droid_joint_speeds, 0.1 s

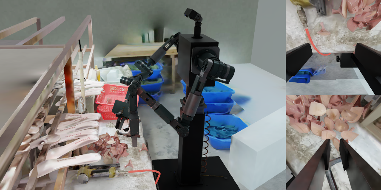R joints -40 107 30 -56 27 67 15, 497 146 82, 36 35 -86, 71 -71 0, 16. L joints -108 -88 103 -115 -8 133 -17, 421 416 134, -1 1 -100, -1 -100 -1, 80. Camera 516 1775 882, -10 -93 -34, -99 10 0

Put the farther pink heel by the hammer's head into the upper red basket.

[0.00, 0.00, 0.00, 0.00, 0.00, 0.00, 0.00, 0.84, 0.00, 0.00, 0.00, 0.00, 0.00, 0.00, 0.00, 0.00]
